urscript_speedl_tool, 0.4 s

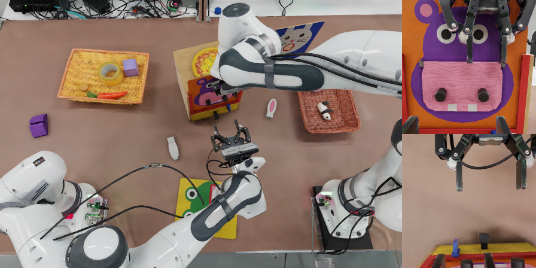R 98 794 457, 4 99 -13, -96 0 -28, 40. L 88 853 366, -26 5 96, 96 -1 26, 75. Camera 1034, -1 94 35, 100 1 0

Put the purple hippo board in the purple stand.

speedl(in_tool([0.073, -0.012, -0.065, 0.01, 0.00, 0.02]), a=5) # right
rq_move(135) # right
speedl(in_tool([0.000, 0.000, -0.001, 0.00, 0.00, 0.00]), a=5) # left
rq_move(37) # left
